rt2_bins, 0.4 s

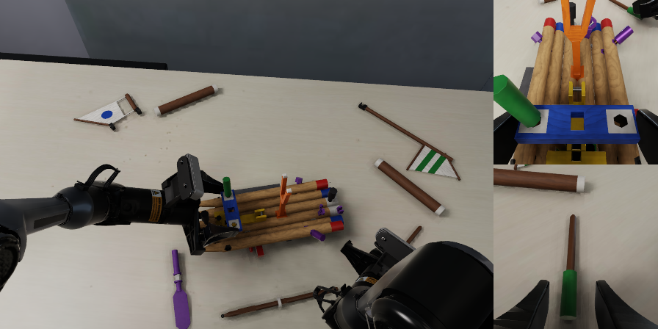R 266 -280 35, 65 -54 -53, -64 -77 1, 33. L 308 42 94, 26 -83 -50, -95 -31 1, 83. Camera -8 -31 734, 55 6 -83, 10 -99 0

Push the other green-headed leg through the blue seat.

0 128 128 117 128 128 128 166 128 128 128 128 128 128 143
